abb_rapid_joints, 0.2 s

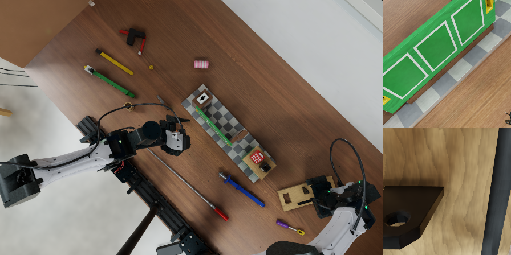R joints -15 138 113 -63 0 14, 456 -368 21, 2 -1 -100, -47 -88 -1, 92. L joints -21 54 14 8 10 26, 266 119 111, 72 -44 -54, -65 -70 -28, 89. Camera 236 56 911, 7 8 -99, 72 -69 -1
T_ROB_R: MoveAbsJ [-15.3,138.4,113.3,-63.3,0.1,13.6], vmax, fine, tool0;
T_ROB_R: g_MoveTo 92.0;
T_ROB_L: MoveAbsJ [-21.0,54.4,14.4,7.5,9.8,26.5], vmax, fine, tool0;
T_ROB_L: g_MoveTo 88.7;

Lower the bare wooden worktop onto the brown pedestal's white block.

T_ROB_R: MoveAbsJ [-15.1,138.4,111.8,-63.1,-0.4,13.8], vmax, fine, tool0;
T_ROB_R: g_MoveTo 93.0;
T_ROB_L: g_MoveTo 89.9;
